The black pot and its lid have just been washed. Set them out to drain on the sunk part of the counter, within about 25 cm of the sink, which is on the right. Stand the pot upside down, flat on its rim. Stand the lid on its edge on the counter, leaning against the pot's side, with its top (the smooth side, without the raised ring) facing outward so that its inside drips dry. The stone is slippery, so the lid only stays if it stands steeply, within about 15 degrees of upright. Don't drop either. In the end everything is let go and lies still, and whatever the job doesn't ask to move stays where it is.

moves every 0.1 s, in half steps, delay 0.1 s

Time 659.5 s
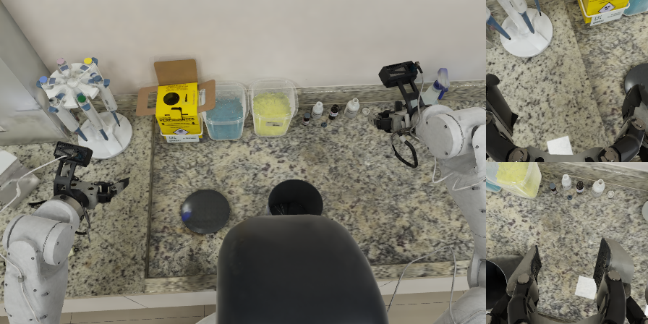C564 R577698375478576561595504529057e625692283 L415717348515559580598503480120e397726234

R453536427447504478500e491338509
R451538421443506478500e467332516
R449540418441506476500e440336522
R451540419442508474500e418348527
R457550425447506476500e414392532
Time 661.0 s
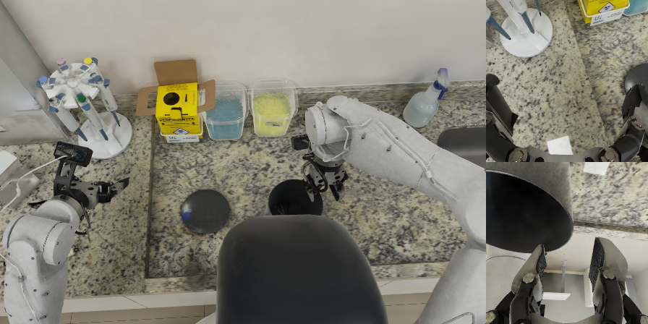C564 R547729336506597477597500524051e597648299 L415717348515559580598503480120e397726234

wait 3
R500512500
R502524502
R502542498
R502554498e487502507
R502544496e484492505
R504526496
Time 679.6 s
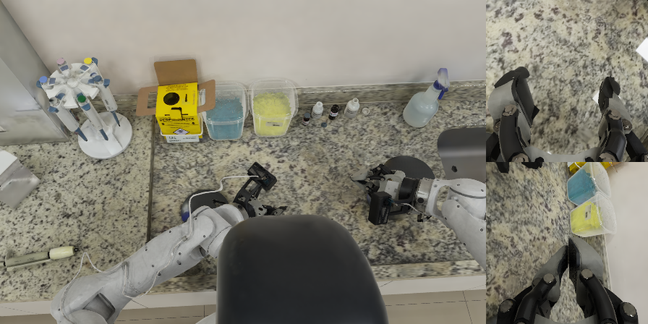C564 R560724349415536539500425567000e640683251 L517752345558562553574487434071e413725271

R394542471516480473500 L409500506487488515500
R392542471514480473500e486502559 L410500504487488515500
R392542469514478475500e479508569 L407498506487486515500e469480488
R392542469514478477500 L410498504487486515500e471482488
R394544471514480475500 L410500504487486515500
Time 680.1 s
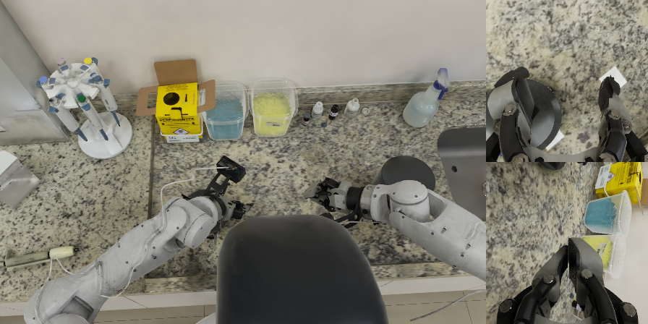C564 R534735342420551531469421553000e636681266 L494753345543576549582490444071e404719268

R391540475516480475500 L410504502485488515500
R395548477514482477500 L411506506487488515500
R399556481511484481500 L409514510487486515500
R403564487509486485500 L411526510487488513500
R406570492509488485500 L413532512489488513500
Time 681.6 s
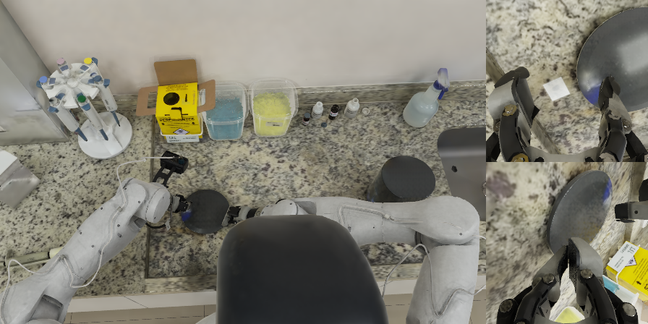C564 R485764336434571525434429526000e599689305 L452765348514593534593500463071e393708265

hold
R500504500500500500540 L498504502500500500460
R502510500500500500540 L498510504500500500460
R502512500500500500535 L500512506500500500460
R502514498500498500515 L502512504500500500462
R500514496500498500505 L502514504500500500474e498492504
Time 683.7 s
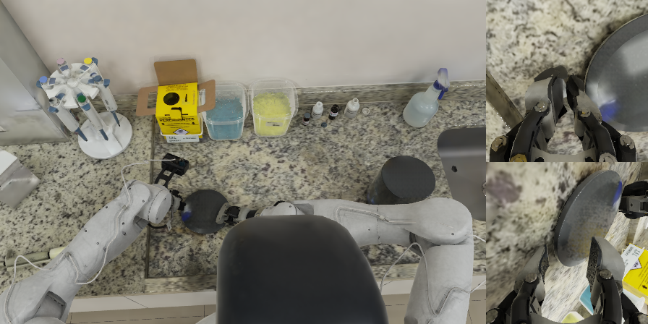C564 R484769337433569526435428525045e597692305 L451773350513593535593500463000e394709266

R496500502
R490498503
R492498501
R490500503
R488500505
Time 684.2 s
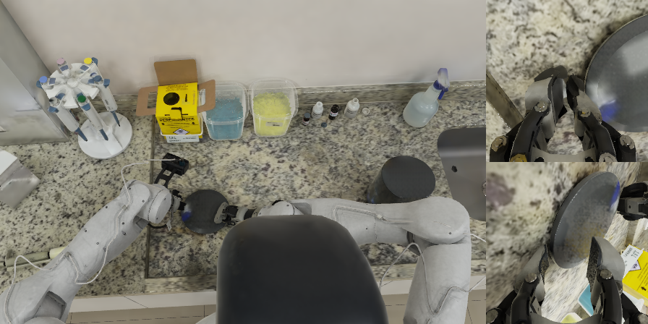C564 R483769337433570526435428525045e596692306 L451773350513593535593500463000e394709266

R490500503
R490500503
R488500503
R490498501
R490500503
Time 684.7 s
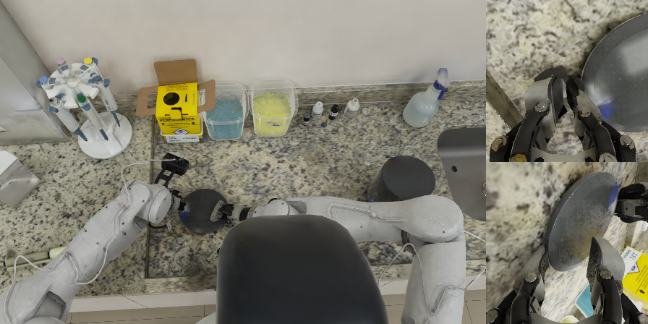C564 R480769338433570526435428525045e593693307 L451773350513593535593500463000e394709266

R488500505
R490500501
R490500501
R488500503
R490500503
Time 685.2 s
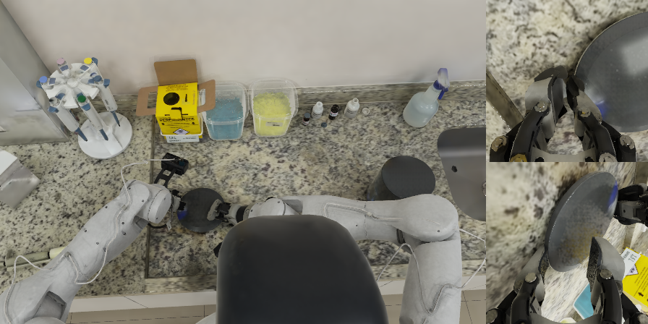C564 R478769340433570526435428525045e591693308 L451773350513593535593500464000e394709266

R488500501
R486500501
R490500499
R496500500
hold
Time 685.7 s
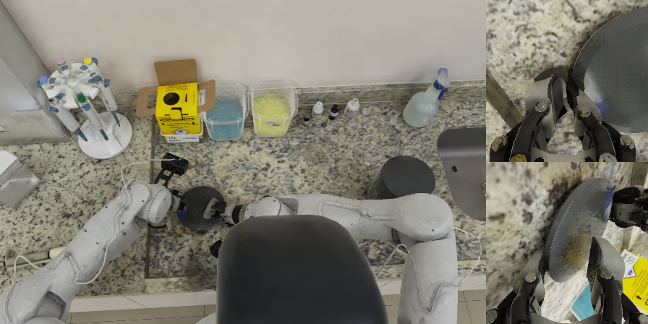C564 R476769340433570526435428524045e589693308 L451773350513593535593500464000e394709266

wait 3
R498496500
R496494500498500500500
R496484502
R498474504502500504500
R496464502503500508500
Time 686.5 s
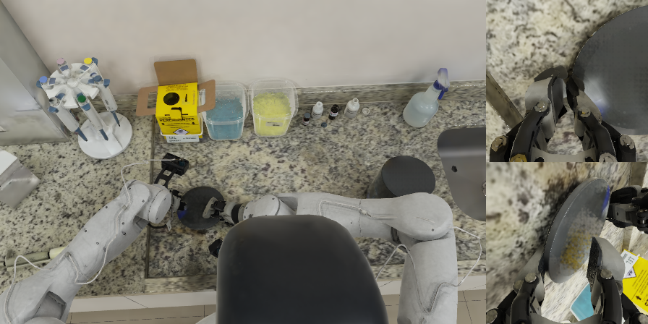C564 R475767340433570525435428525045e589693308 L451773350513593535593500464000e394709266

R496462502503500510500
R492458503505500512500
R492460503507500515500
R492468503507500513500
R494476504505500510500
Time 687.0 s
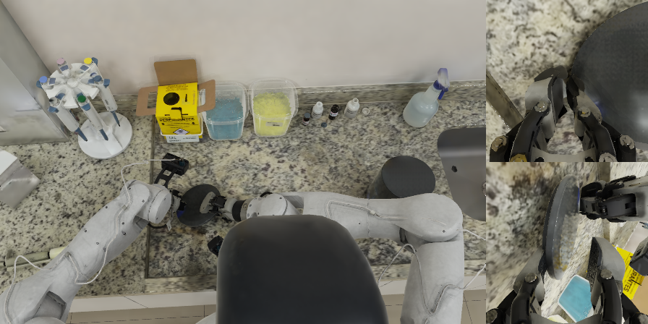C564 R473758341426561528443421522045e593692307 L451773350513593535593500464000e394709266

R498488500
R500496498
hold
hold
R500498498500500500460
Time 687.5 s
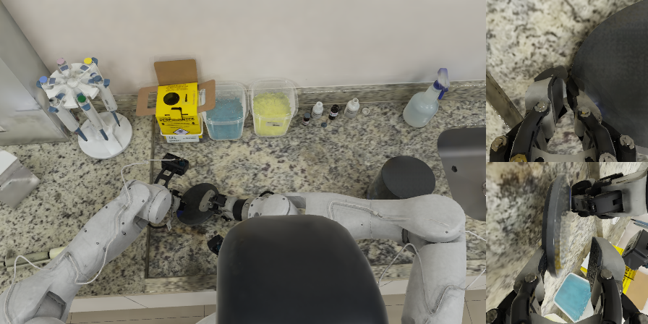C564 R473756342424558529446419521045e594692307 L451773350513593535593500464000e394709266

R500498498500500500460
R500500500500500500469
R500500502500500500488
R500500500500500500490
R500500500500500500490
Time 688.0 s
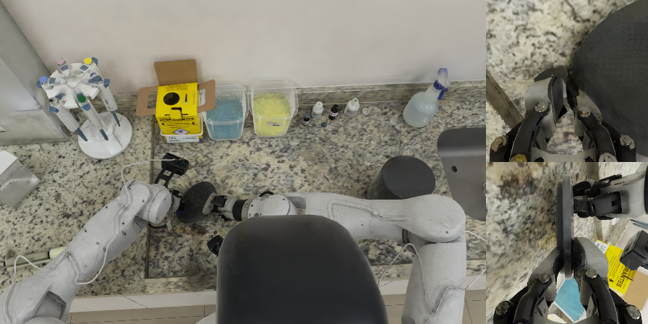C564 R473756341424558529446419521011e595692307 L451773350513593535593500464000e393708266

R500500502500500500490
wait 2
R506482498 L492486503
R512464497 L482474507
R536440500495510508490 L466440506508496499500
R560428504491520515490 L456416499512494497500
R578436509488528523490 L453408487516494495500
R583448512486532527490 L455410477520492495500
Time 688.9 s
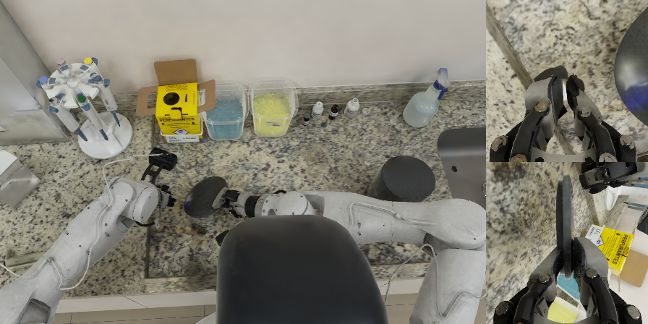C564 R480746342424556532452417528011e603689304 L446763350514591538594500465000e389704263

R587460512484536527490 L456412473520492495500
R585458512484536527490 L458412471520494493500
R586458510484534527490 L465434480514494497500
R585456512484534527490 L475456486508496501500
R585458512484534527490 L490478493
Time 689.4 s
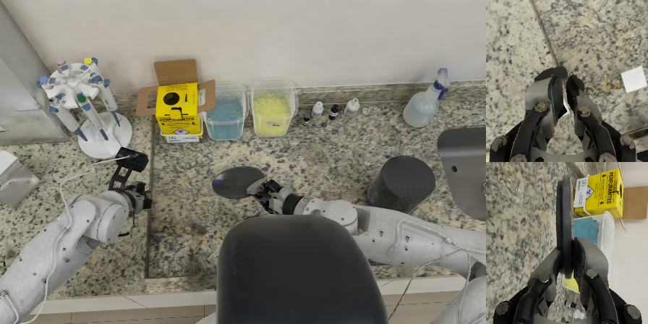C564 R504732346425541552490415552011e624689286 L435741344516583554596500471000e379689246

R585456512484534527490 L492492497
R587458512484536527490 L498500500
R587456512484536527490
R586456510484534525490
R585454512486534525490
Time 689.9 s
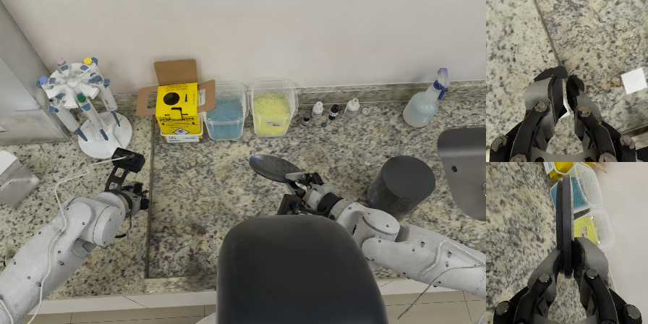C564 R527722349436533570529427561011e635687268 L434739343516582555596500471000e378687244

R589454512486536527490
R591456512486536527490
R602466507486534525490
R612474501486532525490
R620480498488532523490
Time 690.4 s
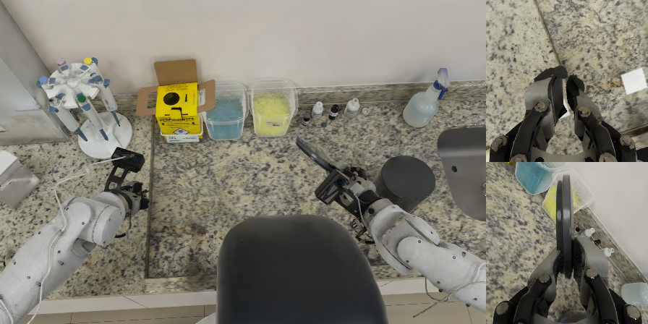C564 R552713352453530583564447556011e640683248 L434739343516582555596500471000e378687244

R621482496489532521490
R619486494486532523490
R621484496488532523490e489474421
R624484498488534523490e487474431
R625490496487532521490
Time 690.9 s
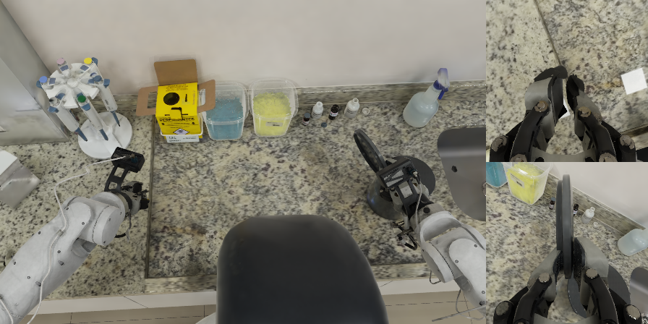C564 R582709351471533590587471539011e640679226 L434739343516582555596500471000e378687244

R625488494487532521490
R627486496489532521490
R621500494493524514490
R621516490496518506490
R611544485496512498490
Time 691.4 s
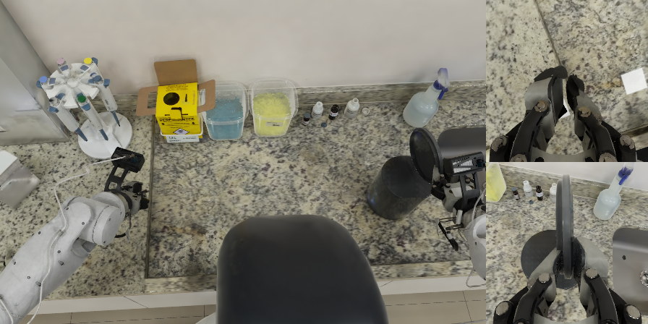C564 R613708349487539591598489518011e636677215 L434739343516582555596500471000e378687244

R603566485499506492490
R563598488498502494490
R529618490
R499628492
R494626494
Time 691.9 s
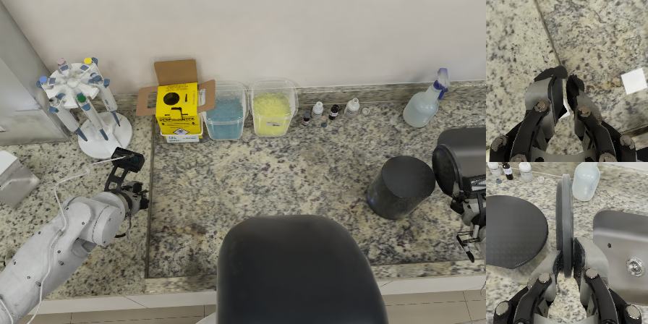C564 R630728347492538592598485514011e636676214 L434739343516582555596500471000e378687244

R492598495
R492568495
R496532498
R498514498
hold
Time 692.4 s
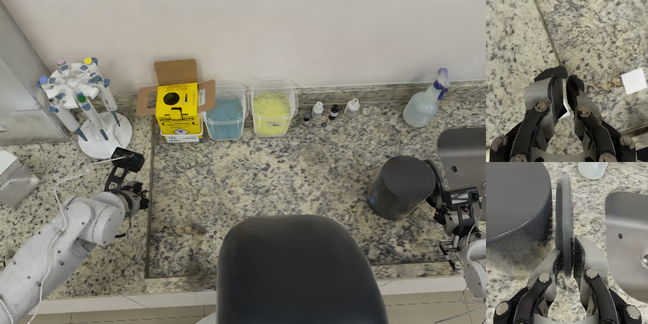C564 R628745347492539592598486515011e638677221 L434739343516582555596500471000e378687244

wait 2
R496508500
R494512500
R494512500
R494512500
R494514500
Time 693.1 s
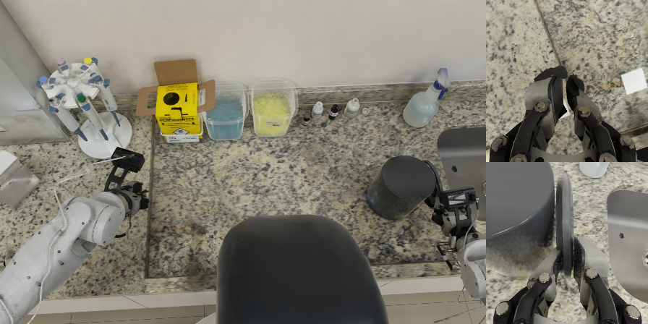C564 R628747347492539592598486515011e639678222 L434739343516582555596500471000e378687244

R494514500
R494512500
R494514500
R494512498
R496512498
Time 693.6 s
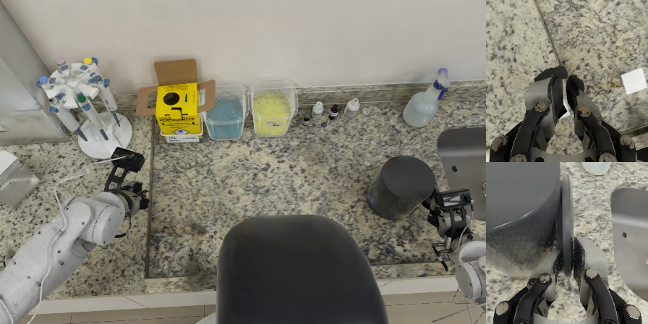C564 R626750347492539592598485515011e639678224 L434739343516582555596500471000e378687244

R496512500
R496514500
R498512500
R500500500
R500500500500500500490
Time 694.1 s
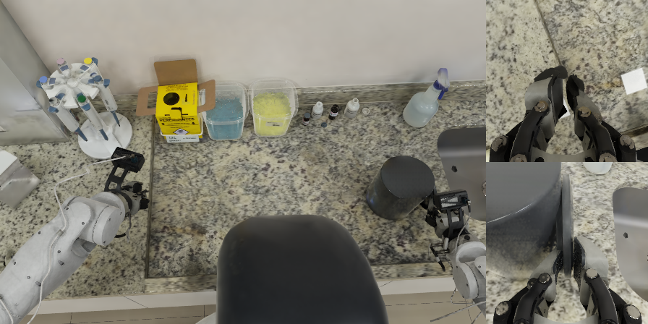C564 R626751347492539592598485515011e640679226 L434739343516582555596500471000e378687244

hold
hold
hold
R500500500500500500518 L500500500500500500540
R500500500500500500518 L500500500500500500540
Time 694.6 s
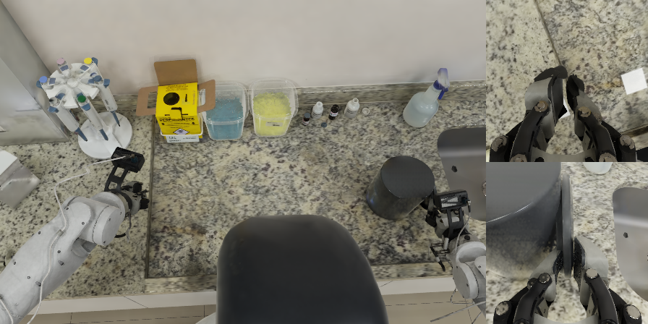C564 R626751347492539592598485515012e640679225 L434739343516582555596500471005e378687244

R500500500500500500514 L500500500500500500540
R500500498 L500500500500500500540
R501498492 L500500500500500500540
R501494484 L500500500500500500540
R500482468 L500500500500500500540
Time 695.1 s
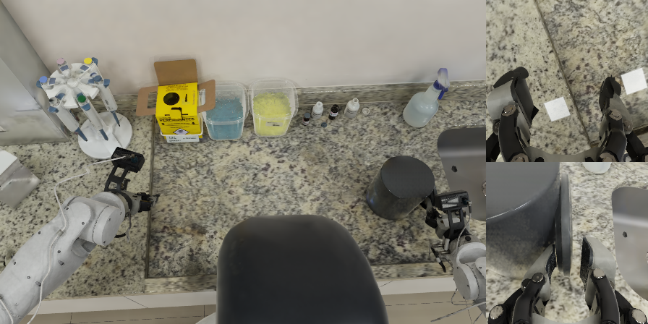C564 R626751346492539592598485514028e639678223 L434739343516582555596500471080e378687244

R501472454 L500500500500500500534
R505436454 L500500500500500500519
R505406458 L500500500500500500507
R504414474
R501440484
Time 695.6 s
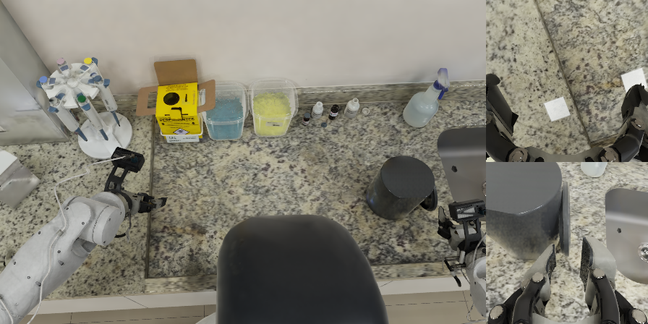C564 R627738336492539592598486515028e634673210 L434739343516582555596500471120e378687244

R498470494
R500488500
hold
hold
hold
